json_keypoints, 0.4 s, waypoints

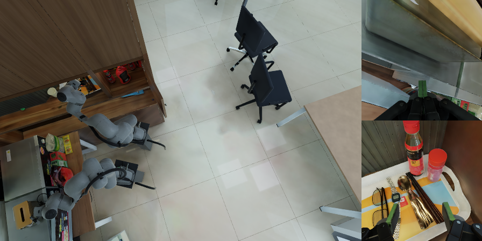R 374 -451 602, 21 -71 -67, -96 -29 0, 74. L 424 570 333, 63 4 -77, 69 -47 55, 0. Camera -619 173 2121, 6 -29 -95, -98 -21 0
{"right": {"points": [348.1, -365.7, 682.6, 418.4, -437.3, 601.8, 328.7, -464.3, 602.1]}, "left": {"points": [348.0, 565.3, 425.8, 431.1, 565.2, 338.6, 416.9, 574.8, 327.5]}}

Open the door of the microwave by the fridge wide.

{"right": {"points": [349.0, -365.7, 683.6, 419.2, -437.5, 602.7, 328.7, -464.3, 603.0]}, "left": {"points": [342.2, 568.0, 422.1, 421.9, 565.1, 331.9, 407.8, 574.8, 321.3]}}
